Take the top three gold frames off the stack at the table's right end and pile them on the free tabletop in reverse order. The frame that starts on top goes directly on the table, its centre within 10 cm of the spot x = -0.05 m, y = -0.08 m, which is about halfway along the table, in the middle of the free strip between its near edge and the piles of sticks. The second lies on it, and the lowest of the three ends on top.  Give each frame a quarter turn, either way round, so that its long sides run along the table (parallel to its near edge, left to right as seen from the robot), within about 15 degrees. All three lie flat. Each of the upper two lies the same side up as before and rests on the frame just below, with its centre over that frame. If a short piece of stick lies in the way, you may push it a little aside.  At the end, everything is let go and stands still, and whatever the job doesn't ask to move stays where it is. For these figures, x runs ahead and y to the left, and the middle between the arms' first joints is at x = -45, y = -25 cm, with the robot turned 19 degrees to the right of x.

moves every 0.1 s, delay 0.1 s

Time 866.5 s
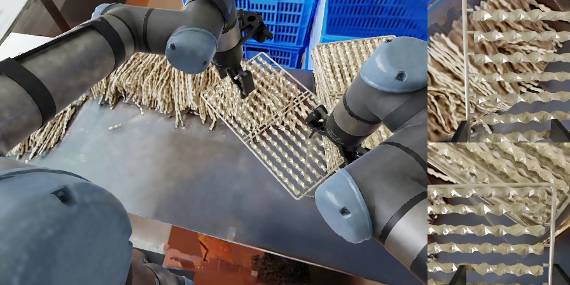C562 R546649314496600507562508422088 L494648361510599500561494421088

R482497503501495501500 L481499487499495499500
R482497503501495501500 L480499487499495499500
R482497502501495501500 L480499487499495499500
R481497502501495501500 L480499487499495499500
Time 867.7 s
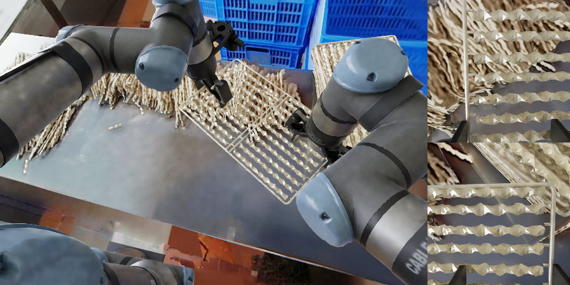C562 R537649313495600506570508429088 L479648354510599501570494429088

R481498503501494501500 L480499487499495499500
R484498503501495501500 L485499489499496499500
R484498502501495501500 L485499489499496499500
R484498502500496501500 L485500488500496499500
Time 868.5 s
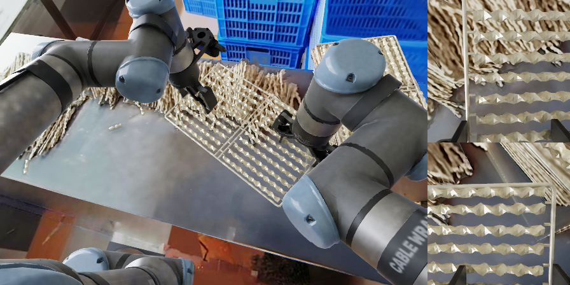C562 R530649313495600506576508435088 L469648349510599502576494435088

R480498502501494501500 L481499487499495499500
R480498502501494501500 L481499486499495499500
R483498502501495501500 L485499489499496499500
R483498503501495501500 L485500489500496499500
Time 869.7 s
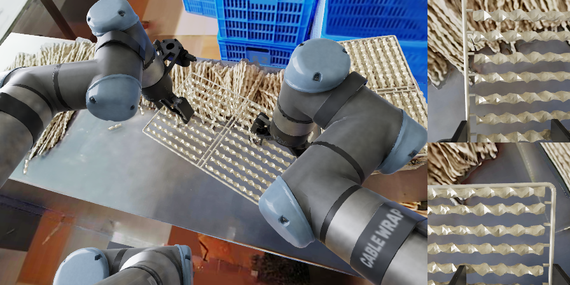C562 R519649313494600505584508446088 L454648341510600502583493445088

R482498502501496501500 L486500489500496499500
R482499502500496501500 L485501489500496499500
R481500502500495501500 L484502488499496499500
R480500502500495501500 L483503487499495499500
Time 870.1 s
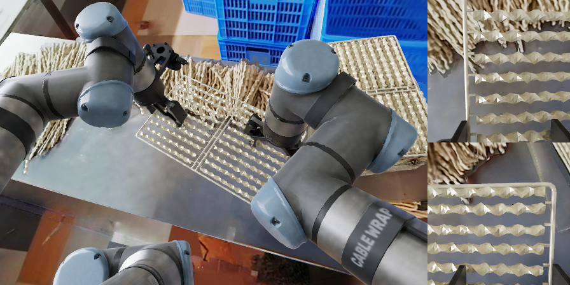C562 R516649313494600504585508448088 L450648339509600503585494448088

R479501502500494501500 L482503486499495499500
R479501502501494501500 L481503486500495499500
R478501502501494501500 L481503486500495499500
R478501502501494501500 L481503486500495499500
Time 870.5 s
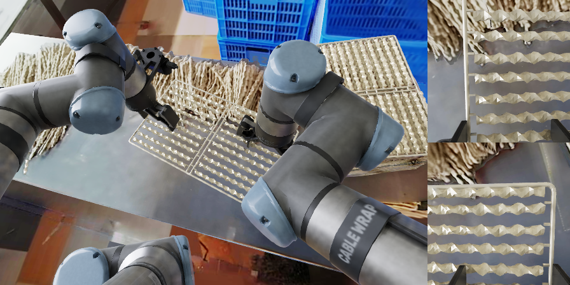C562 R512650313494600504587507452088 L446649336509600503587493451088

R482500502500496501500 L486502489500496499500
R482502502500496501500 L486504489499496499500
R482504502500496501500 L487506489499496499500
R481506502500495501500 L485507489499496499500
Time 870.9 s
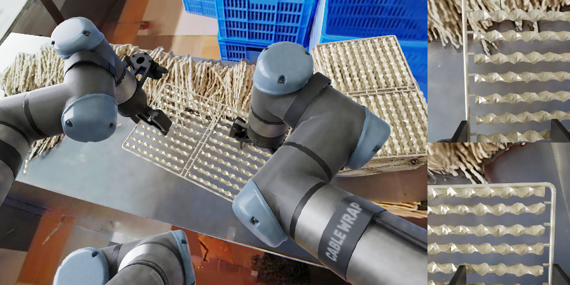C562 R509650313494600504589507455088 L441650334509600503589493455088

R480507502500495501500 L484509488500496499500
R479507502501494501500 L484509487500495499500
R479507502501494501500 L483509487500495499500
R479507502501494501500 L483509488500495499500
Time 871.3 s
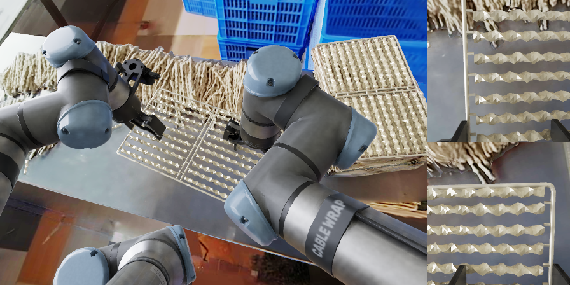C562 R504652313494600503591507459088 L436652331509600503591493459088

R479507502500495501500 L483510488500495499500
R482506502500496501500 L487508490500496499500
R483508502500496501500 L489510491500497499500
R484510501500496501500 L489512491500497499500
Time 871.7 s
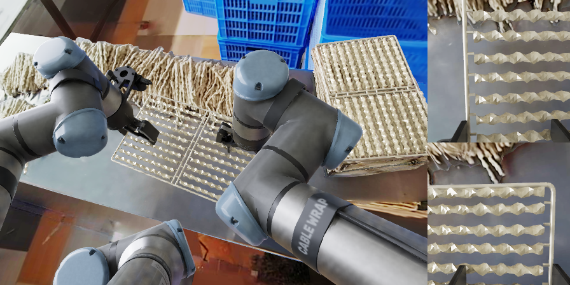C562 R501654313494600503592507463088 L432654328509600504592493462088

R484512501500496501500 L489514491500497499500
R483514501500496501500 L489516490500497499500
R482515501500496501500 L488517490500496499500
R482516501501496501500 L488517490500496499500
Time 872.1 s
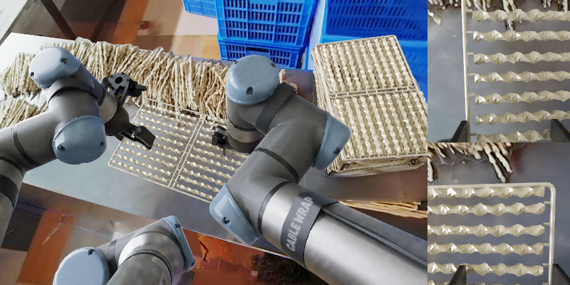C562 R498658314494600502594507466088 L429657326509600504594493465088

R482516501501496501500 L488517490500496499500
R482516501501496502500 L488518490500496499500
R485513501500496501500 L491514492500497499500
R487514501500497501500 L493516493
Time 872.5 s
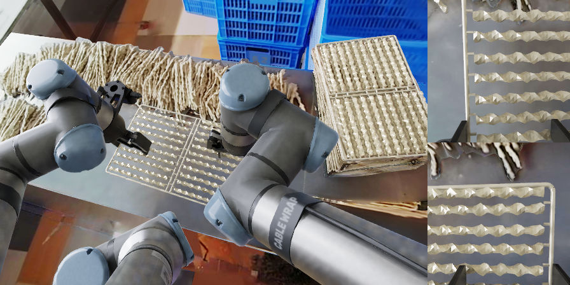C562 R495661314493600503595507468088 L425661324509600504595493468088

R488516500500497501500 L494517494500498499500
R488518500500497501500 L494519494
R488520500500497501500 L494521494499498499500
R488521500500497501500 L494523494
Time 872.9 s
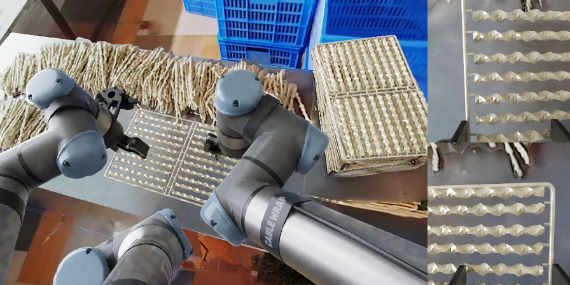C562 R493666314493600502595507471088 L423665323508600505595493470088

R488521500 L494523494499498499500
R488521500 L494524493
R488522500500497501500 L494524493500498499500
R490517500 L496519494
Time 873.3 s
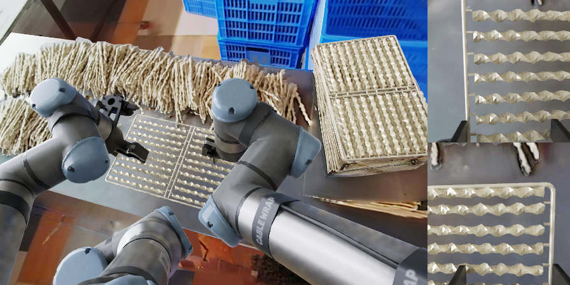C562 R491671314493600502596507472088 L421671321508600504596493472088

R491518500 L497519495
R492518500 L499520496
R493520500 L499522497500499499500
R493522500 L500524497
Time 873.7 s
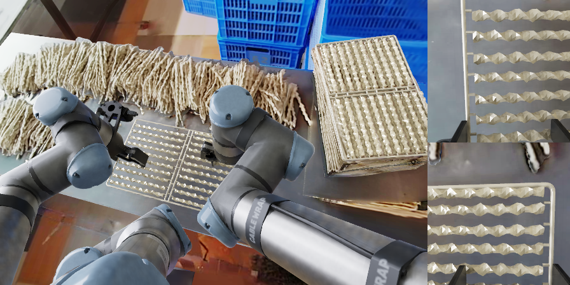C562 R489675314493600502596507474088 L419675320508600505596493473088

R493523500 L500525497
R493524499500499501500 L499525497500499499500
R493524499 L499525496
R493524499 L499525496
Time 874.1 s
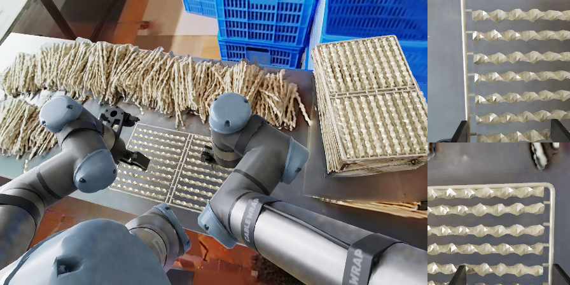C562 R488681314493600502596507474088 L418680320508600505596493474088

R494519499500498501500 L500520497500499498500
R496516500 L501517498
R497513500 L502515498
R497511500 L502512499
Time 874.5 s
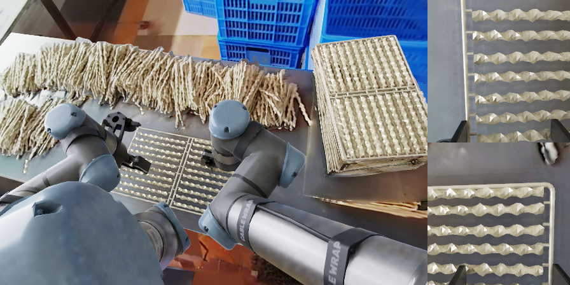C562 R488686314493600502597507475088 L418685319509600505596493475088

R497509499 L503510499
R499507499 L501507500
R501505499 L500504500500500500500
R505503498500500500500 L496502502
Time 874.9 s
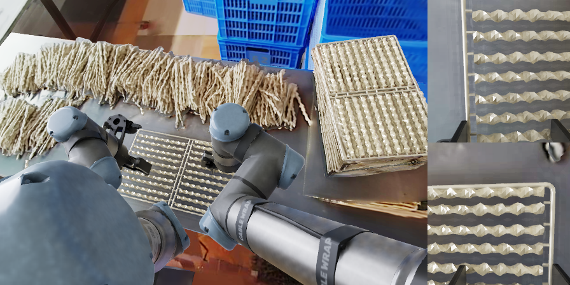C562 R488688314493600502597507476088 L418688319509599505597493475088

R510502497 L492500503
R510495497 L492493503
R510488497 L492486503
R507482498 L493481503
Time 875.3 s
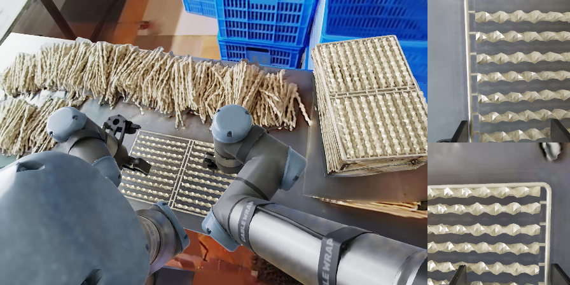C562 R489688313493600502597508476087 L417688319509599505596492475088

R506479499 L495477502
R505477499 L496475502
R503475500 L496474502
R503477500 L497476502
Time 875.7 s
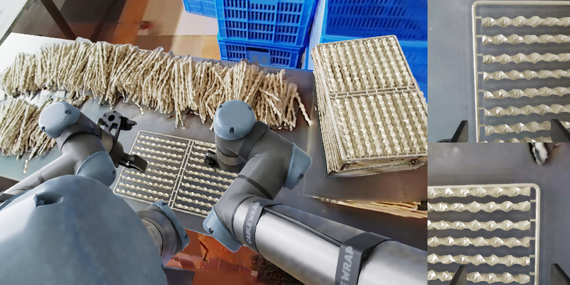C562 R490684313493600502597507476087 L416683320509599504596492475088

R502477500 L497476502
R502477500 L498476501
R501476500 L498475501
R501475501 L499474501
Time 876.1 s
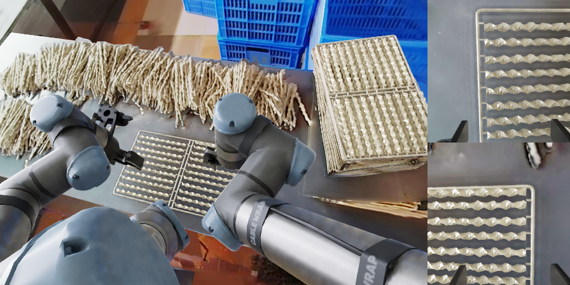C562 R490677313493600502597507476087 L415677320509599504596492475088

R501475501 L499474501
R501475501 L499473501
R501477501 L499476501
R501477500 L499476501
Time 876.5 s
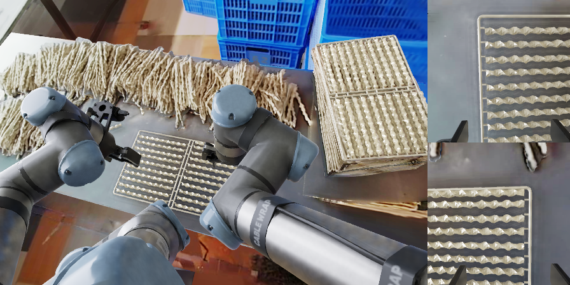C562 R490672313493600502597507476087 L415672320509599504596492475088

R501477500 L499475501
R501476500 L499475501
R501475500 L499474501
R501475500 L499473501
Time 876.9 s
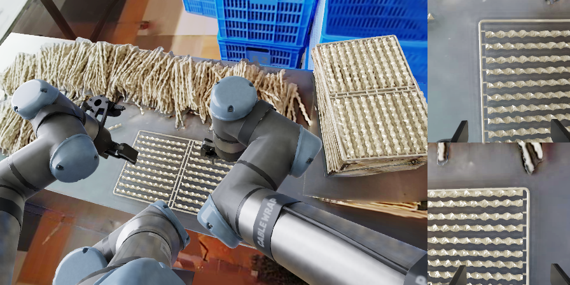C562 R490666313493600502597507476087 L415666320509599504596492475088

R501475500 L499473501
R501477500 L499476501
R501483500 L499482501
R501489501 L499488501
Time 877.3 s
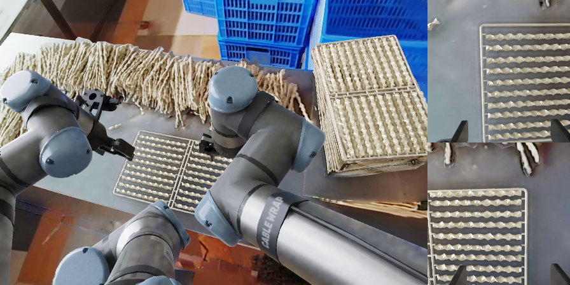C562 R490661313493600502597507476087 L415661320509599504596492475088

R501494501 L499492501
R501496501 L499495501
R501498500 L499497500
hold
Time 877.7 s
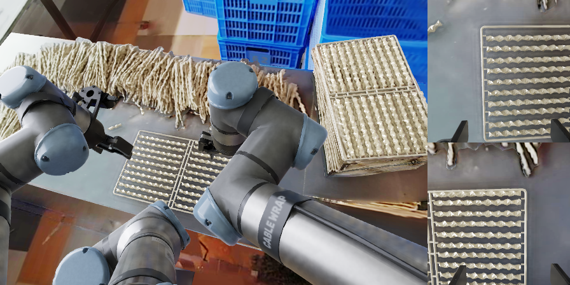C562 R490659313493600502597507476087 L415658320509599505596492475088

hold
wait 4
R508499504500503499500
R529496514500511499500
R562491527500523499500
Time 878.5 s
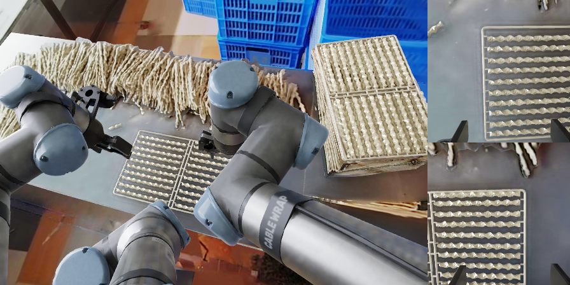C562 R491659313493600502597507475087 L415658320509599505597493475088

R600485538501537500500
R638481542501550500500
R617484533501542500500
R638482526501549500500
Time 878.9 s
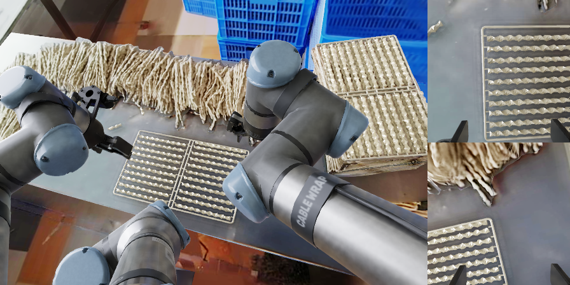C562 R511656322494600504587507451087 L415658320509599505596493475088

R603487515501536500500
R625485507501544500500
R642484496501551500500
R617487493501542500500
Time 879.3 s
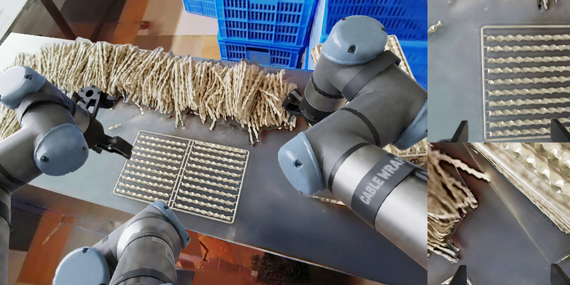C562 R541652328496600507564508423087 L415658320509599505596493475088

R626486483501546499500
R621487474501545499500
R613489470501543499500
R591491471501536500500
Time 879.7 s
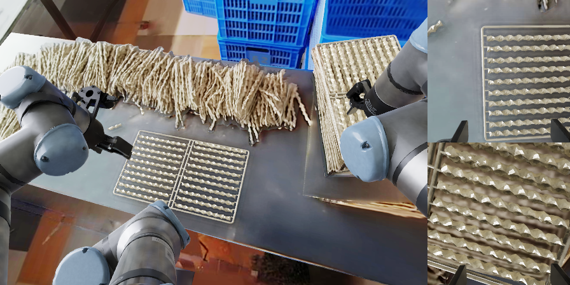C562 R571648326500600509530508405087 L415658320509599505597493475088

R562494478501525500500
R536497486500515500500
R519499492500508500500
R509500496500503500500
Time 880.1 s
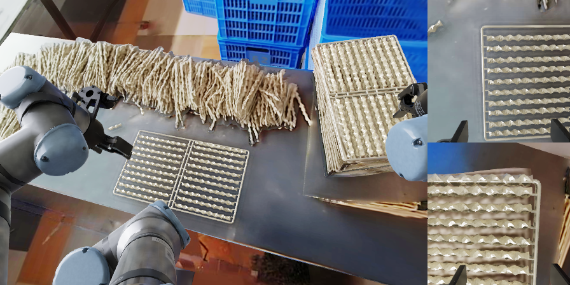C562 R589646320502600509507509401087 L415658320509599505596492475088

R504500498
R502500499
hold
hold
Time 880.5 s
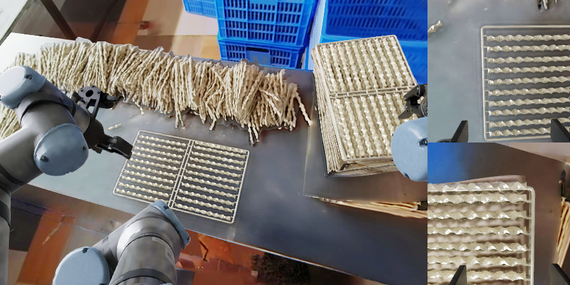C562 R591646320502600509505509401087 L415658320509599505596493475088

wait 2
L500498502
L501494507500502500500
L501487515500504500500
L503480526500507500500
L505471537500510500500
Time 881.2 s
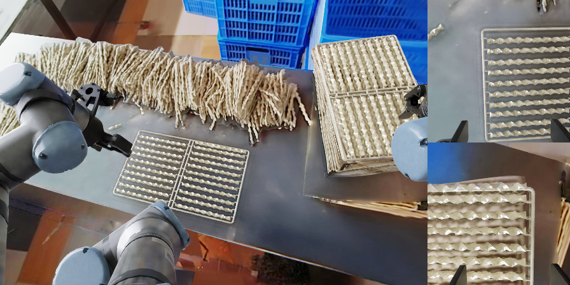C562 R591646320502600509505509401087 L415656322509599505596493473088

L508464550500513500500
L513457562500515500500
L520453573500518500500
L530451584501520500500
